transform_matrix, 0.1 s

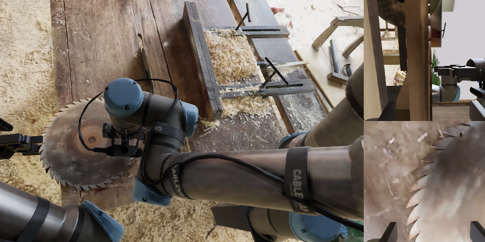R 350 76 30, 1 4 -100, 30 95 4, 87. L 409 321 5, -16 -99 0, 0 0 100, 88. Camera 126 71 724, 33 -24 -91, -29 -95 14
right matrix: -0.953 0.304 0.012 0.350 0.304 0.952 0.041 0.076 0.001 0.043 -0.999 0.030; gripper: 0.087
left matrix: 0.987 0.000 -0.158 0.409 -0.158 -0.001 -0.987 0.321 0.000 1.000 -0.001 0.005; gripper: 0.088

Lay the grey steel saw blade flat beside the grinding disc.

right matrix: -0.952 0.305 0.015 0.350 0.305 0.951 0.045 0.076 0.000 0.047 -0.999 0.036
left matrix: 0.987 0.000 -0.158 0.409 -0.158 -0.001 -0.987 0.321 -0.001 1.000 -0.001 0.005
